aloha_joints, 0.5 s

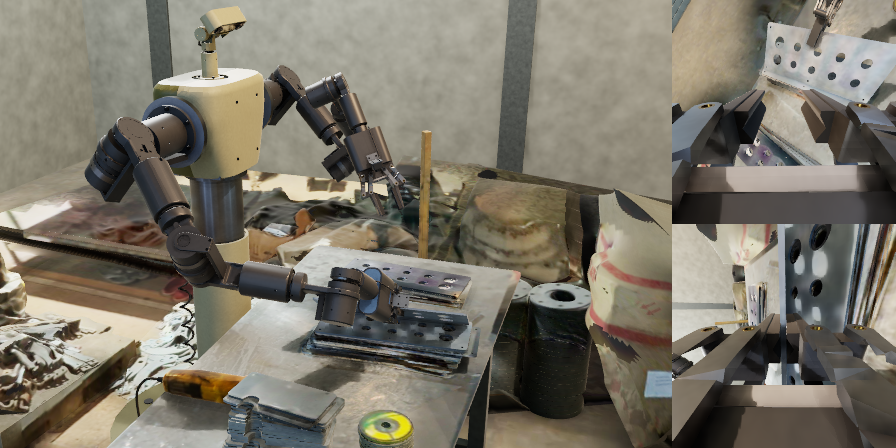R joints -40 61 49 -50 103 76 -3, 548 -177 132, 8 82 -57, 6 -58 -81, 4. L joints -139 -108 153 -108 -18 114 -18, 467 24 299, 48 -32 -81, -81 -52 -27, 38. Camera 948 -1674 900, -32 88 -34, 94 34 0
[-2.428, -1.878, 2.665, -1.892, -0.311, 1.989, -0.323, 0.49, -0.692, 1.064, 0.850, -0.866, 1.798, 1.335, -0.050, 0.05]

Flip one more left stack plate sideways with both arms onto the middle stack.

[-2.426, -1.881, 2.671, -1.891, -0.312, 1.989, -0.323, 0.51, -0.709, 1.076, 0.862, -0.815, 1.805, 1.334, -0.101, 0.23]
